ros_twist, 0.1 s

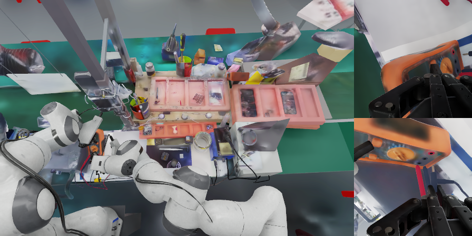R 293 418 79, 21 73 -65, -70 -35 -62, 8. L 395 409 113, -11 -15 -98, -93 36 5, 0. Camera 75 -38 1141, 40 0 -92, -3 -100 -1

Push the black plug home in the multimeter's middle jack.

right_twist: {linear: {x: -0.001, y: 0.032, z: -0.004}, angular: {x: 0.00, y: 0.00, z: 0.00}}
right_gripper: {position: 0.000}
left_twist: {linear: {x: 0.000, y: 0.000, z: 0.000}, angular: {x: 0.00, y: 0.00, z: 0.00}}
left_gripper: {position: 0.000}
